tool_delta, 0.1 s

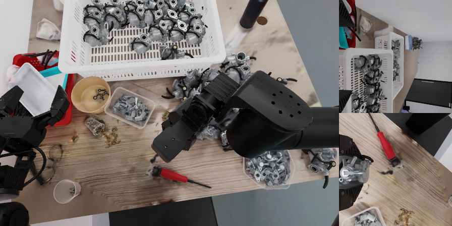R 17 563 93, -21 97 -15, -71 -5 71, 44. L -341 477 226, 0 27 96, 100 -1 1, 108. Camera 728, 0 96 29, 100 0 0

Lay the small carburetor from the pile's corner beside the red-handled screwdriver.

R560510524502501491456
